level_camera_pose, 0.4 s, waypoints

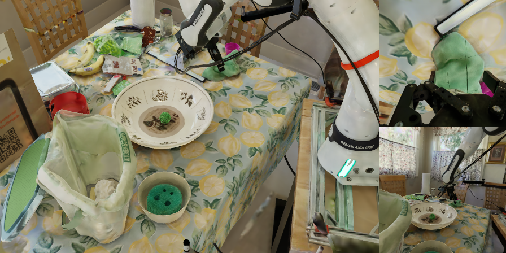R 115 934 1226, 34 93 10, -29 0 96, 88. Camera 977, 1 72 69, 100 -1 0
R529733556534593510471500596088

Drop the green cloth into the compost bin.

R529740557534593510470500596088
